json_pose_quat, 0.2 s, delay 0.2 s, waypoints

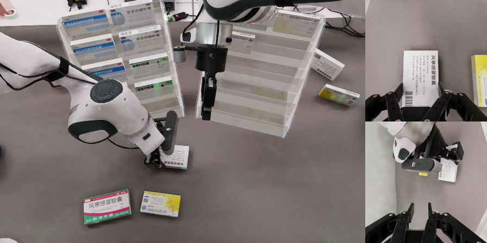R 349 -39 218, -65 9 -76, 76 -1 -65, 33. L 319 91 22, -2 -27 -96, -99 12 -1, 75. Camera -23 2 799, 52 3 -86, 0 -100 -4
{"right": {"position": [0.349, -0.039, 0.218], "rotation": [0.273, -0.676, -0.650, 0.216], "gripper": 0.033}, "left": {"position": [0.319, 0.091, 0.022], "rotation": [0.096, 0.658, -0.741, 0.094], "gripper": 0.075}}

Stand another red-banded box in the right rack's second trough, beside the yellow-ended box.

{"right": {"rotation": [0.269, -0.679, -0.648, 0.215], "gripper": 0.050}, "left": {"position": [0.309, 0.071, 0.092], "rotation": [0.015, 0.652, -0.737, 0.175]}}
